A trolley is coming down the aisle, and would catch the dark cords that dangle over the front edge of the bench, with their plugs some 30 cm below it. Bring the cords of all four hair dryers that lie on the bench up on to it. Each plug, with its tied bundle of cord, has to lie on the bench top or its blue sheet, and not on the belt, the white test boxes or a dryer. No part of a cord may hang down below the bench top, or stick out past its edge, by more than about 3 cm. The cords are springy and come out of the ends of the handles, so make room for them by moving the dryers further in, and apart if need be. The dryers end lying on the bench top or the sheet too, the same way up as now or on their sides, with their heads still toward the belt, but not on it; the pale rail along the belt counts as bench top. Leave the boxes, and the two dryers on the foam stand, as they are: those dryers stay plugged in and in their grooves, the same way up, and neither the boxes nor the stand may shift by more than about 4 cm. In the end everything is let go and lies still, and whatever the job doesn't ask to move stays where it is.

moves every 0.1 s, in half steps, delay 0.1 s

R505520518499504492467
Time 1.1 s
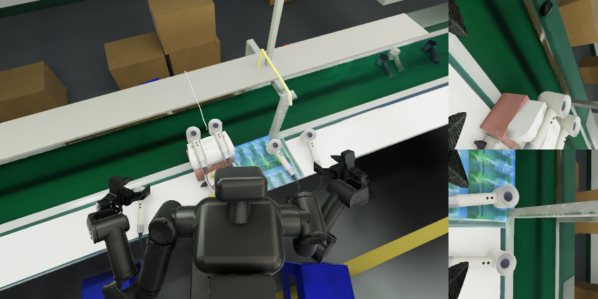C561 R613770385471559575593500536095e579760281 L392771358530559575593501463095e417737238

R509540537497508486467
R506564557495510480472e504498500
R509576571494514473485e510498505
R505586569490514473500
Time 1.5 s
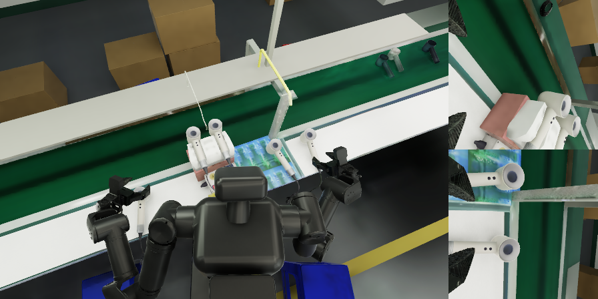C561 R617780396488564576595485527063e578760283 L392771358530559575593501463095e417737238

R507584571490514475500
R505576573492514475500e507500543
R503572572492516475500e511498547
R505572567490514477500
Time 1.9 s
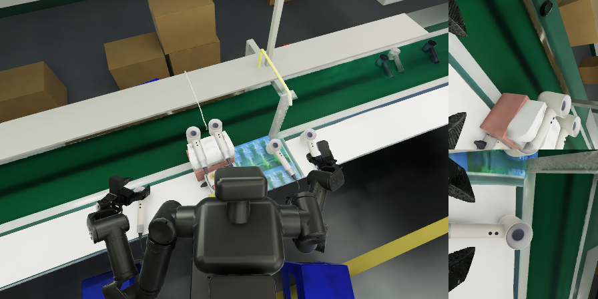C561 R621797410511569572593468516063e578760290 L392771358530559575593501463095e417737238

R505568567489514479500
R506556561491514481500
R500550556493512483500e500492562
R498528534497506492500e510492535
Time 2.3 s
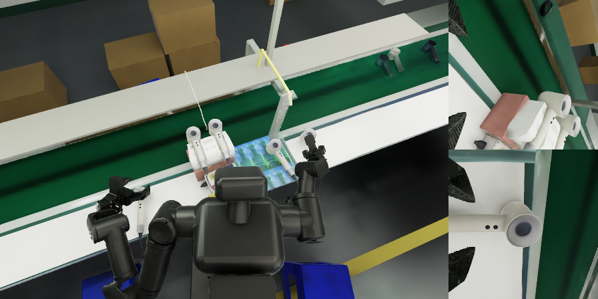C561 R623809421529570565589455508063e577760301 L392771358530559575593501463095e417737238

R497506512
R502498502
hold
hold
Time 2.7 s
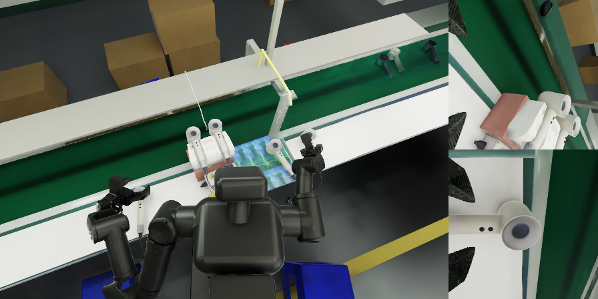C561 R623810423530570565589454509063e578759305 L392771358530559575593501463095e417737238

R513528509
R527556518
R539574519
R540576523e530482534
R534566522e534480534
